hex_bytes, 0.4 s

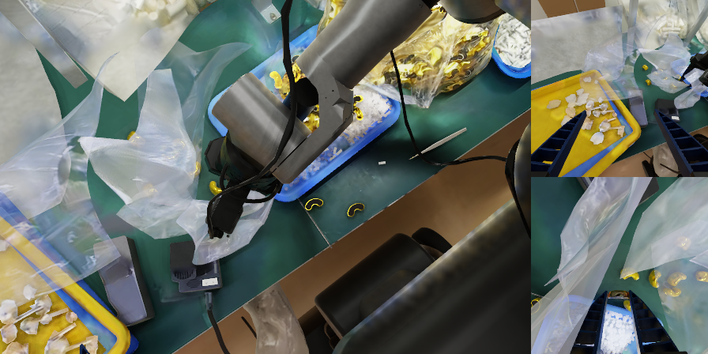R -47 846 173, -20 98 -2, -90 -17 40, 32. L -267 654 -99, -22 57 79, 96 -2 28, 102. Camera 895, 0 98 20, 100 0 0

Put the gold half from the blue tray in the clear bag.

81F80A8177EE80B812BC4800800800800800800000
